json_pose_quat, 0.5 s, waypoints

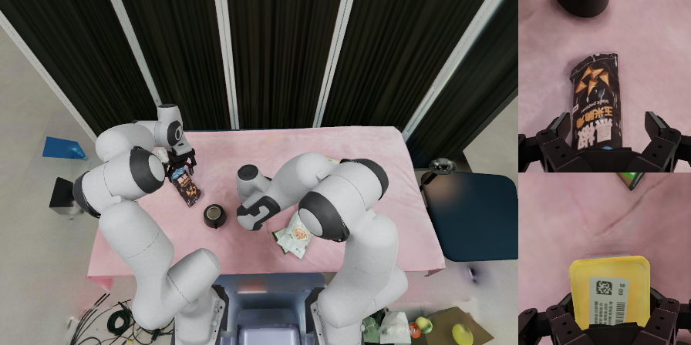R 359 76 32, 0 0 -100, -91 42 0, 64. L 496 385 78, -42 -2 -91, -61 75 26, 85. Camera -148 16 1190, 52 2 -85, 3 -100 -1
{"right": {"position": [0.359, 0.076, 0.032], "rotation": [0.001, -0.537, 0.844, -0.002], "gripper": 0.064}, "left": {"position": [0.496, 0.385, 0.078], "rotation": [0.204, 0.347, -0.913, -0.066], "gripper": 0.085}}

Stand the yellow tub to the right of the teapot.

{"right": {"position": [0.360, 0.075, 0.031], "rotation": [-0.001, -0.537, 0.844, -0.001], "gripper": 0.085}}
